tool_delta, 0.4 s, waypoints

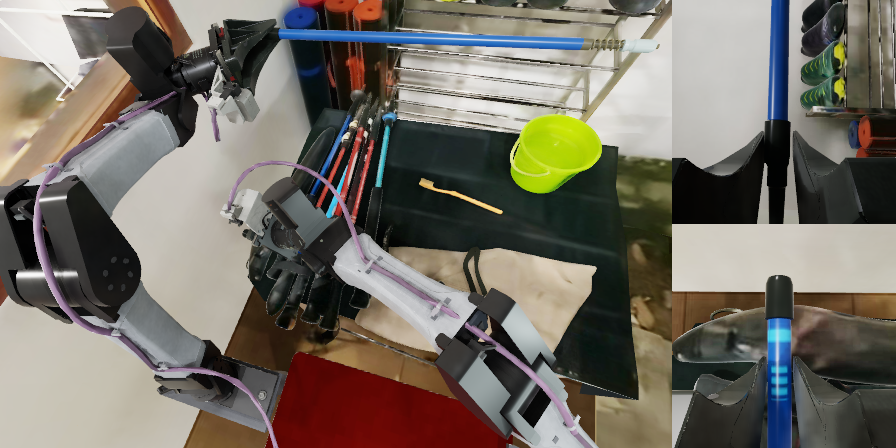R -215 590 259, -79 54 29, 32 -4 95, 19. L -142 306 495, 96 -3 27, 3 100 -1, 20. Camera 644, -12 89 44, 99 13 0

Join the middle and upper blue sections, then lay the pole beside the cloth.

R538535467456508464481 L500500500500500500480
